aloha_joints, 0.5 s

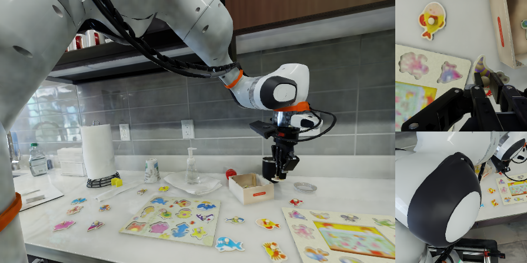R joints -11 30 -22 -102 24 129 18, 580 -312 130, 7 11 -99, 89 43 11, 12. Camera -8 -313 352, 88 46 -11, 46 -89 -7
[-0.183, 0.530, -0.393, -1.777, 0.423, 2.246, 0.311, 0.15]

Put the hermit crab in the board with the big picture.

[-0.238, 0.614, -0.446, -1.700, 0.550, 2.268, 0.611, 0.00]
